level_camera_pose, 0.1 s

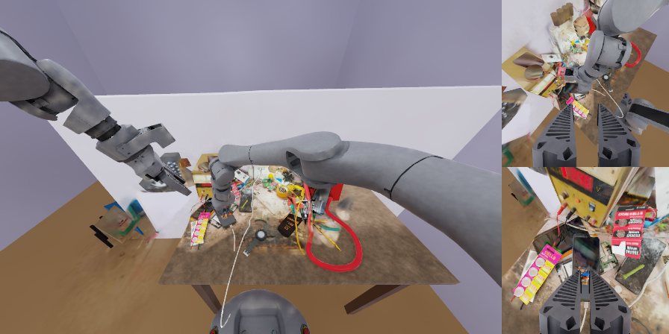R -154 617 466, -13 97 20, 84 0 54, 19. L -239 332 358, 32 92 24, 60 0 -80, 59. Base. Camera 663, -1 58 82, 100 2 0
R461654366487597520584500554019 L440583340532592524560500420059 B500500500

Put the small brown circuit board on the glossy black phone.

R461655366487597520584500554016 L440583340532591524560500420060
